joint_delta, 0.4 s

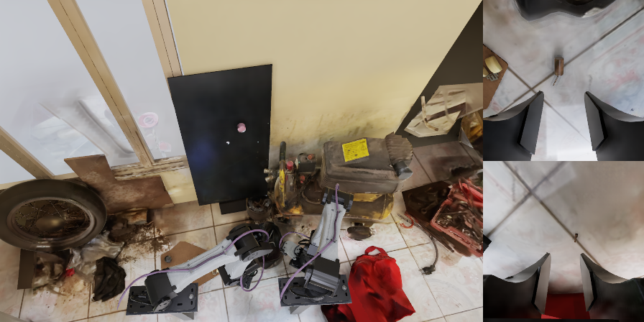R joints -22 188 59 41 -12 -82, 158 -292 77, 9 19 -98, 87 -50 -1, 39. L joints -65 179 59 49 -10 -36, 120 -6 110, 29 -21 -93, -47 -88 5, 53. Camera -148 -25 1443, 54 -1 -84, -5 -100 -2

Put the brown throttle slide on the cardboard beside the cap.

R418452521454520495499 L491592615427497510494
